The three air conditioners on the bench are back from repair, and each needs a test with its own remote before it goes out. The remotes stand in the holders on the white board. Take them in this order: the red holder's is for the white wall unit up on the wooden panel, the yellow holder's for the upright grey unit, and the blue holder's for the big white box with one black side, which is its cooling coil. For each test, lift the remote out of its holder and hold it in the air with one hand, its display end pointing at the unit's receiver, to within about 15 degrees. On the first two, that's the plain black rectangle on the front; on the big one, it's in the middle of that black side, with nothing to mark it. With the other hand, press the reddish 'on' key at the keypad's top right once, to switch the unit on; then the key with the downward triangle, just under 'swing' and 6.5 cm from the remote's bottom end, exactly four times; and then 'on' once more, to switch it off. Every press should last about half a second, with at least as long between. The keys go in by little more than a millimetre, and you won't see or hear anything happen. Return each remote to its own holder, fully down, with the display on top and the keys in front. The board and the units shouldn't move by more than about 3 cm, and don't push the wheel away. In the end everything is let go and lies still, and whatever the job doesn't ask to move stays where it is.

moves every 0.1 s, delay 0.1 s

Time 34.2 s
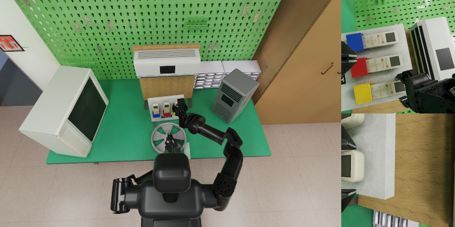C559 R512781444489542590599498513060e585743340 L495800391482483597596519521000e433794291

R497500502
R498499501500500500460
R498499500500500500460
R498499500500500500460
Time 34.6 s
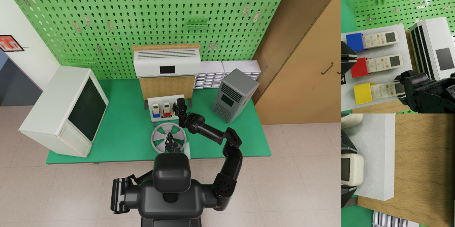C559 R512781444489542590599498513048e584743340 L495800391482483597596519521000e433794291

R498499500500500500460
R499499500500500500460
R499499500500500500460
hold
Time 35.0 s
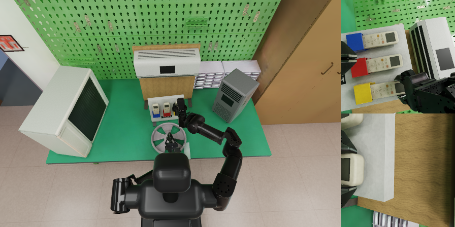C559 R512781444489543590599498513047e584742340 L495800391482483597596519521000e433794291

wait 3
R500490500
R501480500
R501466502
R502461503
R502472503
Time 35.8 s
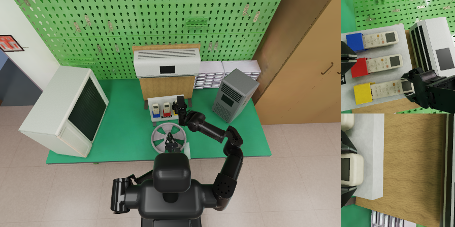C559 R512773444489544589599498513047e585739341 L495800391482483597596519521000e433794291

R503475495
R504474486
R504475477 L501500500
R505485471501500501490 L501501501
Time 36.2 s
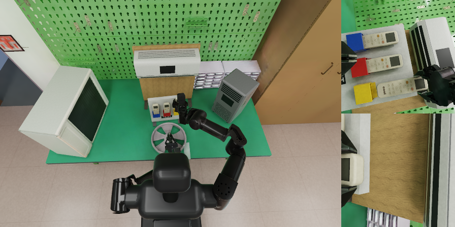C559 R512761439489543590599498513047e589735340 L495800391482483597596519521000e434794291

R503502477495500508490e516511488 L504503503500501502500
R502510486491500514490e512515488 L507504504499502503500
R502518491490500516490 L509504505498502504500
R501522493491500516490 L509505505498502504500
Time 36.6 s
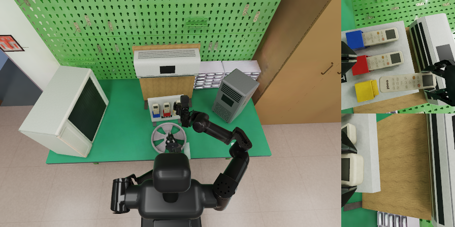C559 R512764431481549585598515513047e594738336 L497801392484484597596522519000e435794292

R502526494491501516490 L509505505499502503500
R501528495490502516490 L509506505498502504500
R502530496490502516490 L509505505498502504500e501497511
R502529496490502516490 L509505505498502504500e500496512
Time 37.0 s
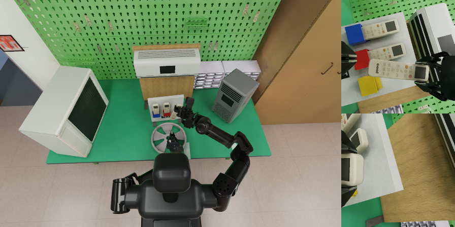C559 R511773429469555578592539509047e596744332 L500803394487486598595527516000e436793295

R503530495490502516490 L508504506499502504500
R502529494491503516490 L508505506499502504500
R503530493491504516490 L509505505498502504500
R503530492490503516490 L509505505498502504500
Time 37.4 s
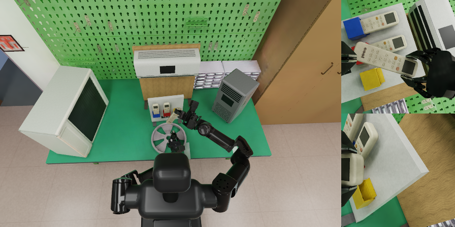C559 R511784427458556571580560499047e598751328 L503805397490487599593533513000e437792298

R504530491490504516490 L508505505498502504500
R505529491491505515490e502520484 L508505505498502504500e500496512
R504529488491504515490 L508505505499502504500e500495513
R503528487491504516490 L507503505500502504500
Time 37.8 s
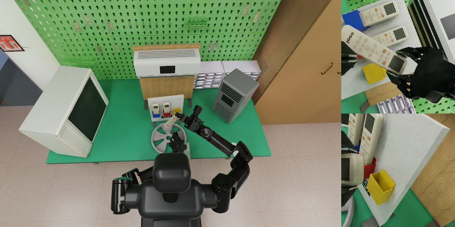C559 R511793424450555567566574488047e598756324 L506807399493490599592537510000e438791301

R504519492495503509490 L504504503499501503500
R505516493496503507490 L505503502499501502500
R503512493496503509490 L505503503499502502500
R504515492495503508490 L504503503498502502500e499496509
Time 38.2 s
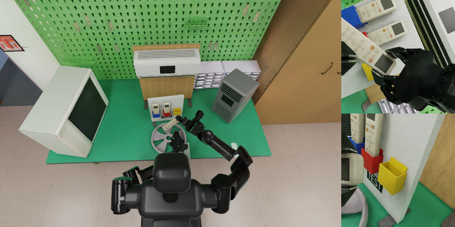C559 R511801420443552564552583479046e599761319 L508808400496490599591541508000e438790303

R504512494496503506490 L503503502e498496509
R503507497498502503490 L502500501
R502506498498501503490 L501501501
R502505497498502504490 L502501501500500501500
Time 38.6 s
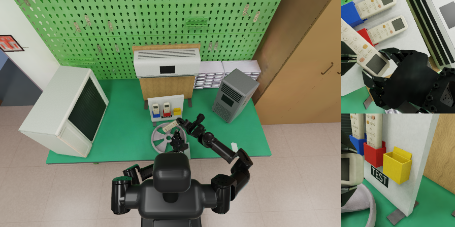C559 R512804418442551563546585474046e600763317 L509809401497491600590542507000e438789305

R503507496498502504490 L502501502
R502507495498501505490 L502502501499501502500
R503507496498502504490 L502502501
R503505498 Le498497507
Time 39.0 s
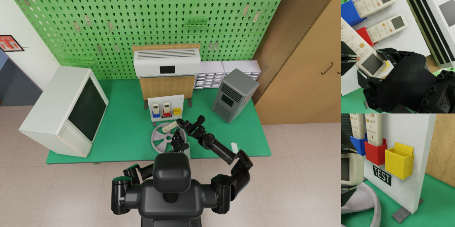C559 R512806416440550563541586470046e600764315 L510809401497492600590544506000e438789306

R501502499 Le499497507
hold
hold
hold
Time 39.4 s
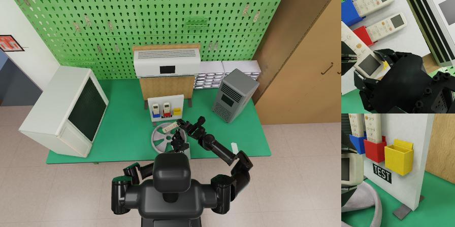C559 R513807416440550563540586470046e600764315 L510809401498492600590544506000e438788308

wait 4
L501499503501500499500
L502497505502500497500
L503496505502500497500
L503496506
L502496507
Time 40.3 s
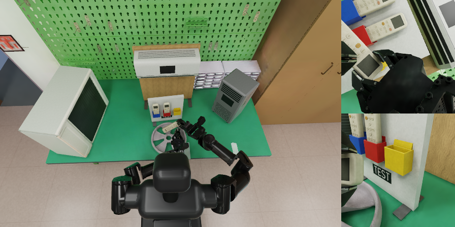C559 R513807416440550563540587470046e600764315 L510809403497490599591541507000e439788308

L502495507
L503496507
L503496508e501495510
L502497507e499494510
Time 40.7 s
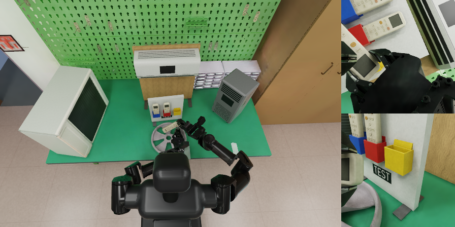C559 R513807416440550563540587470046e600764315 L511808406497491600591541507000e440787310

L502495507501502500500
L502497507
L501499506
L501499503
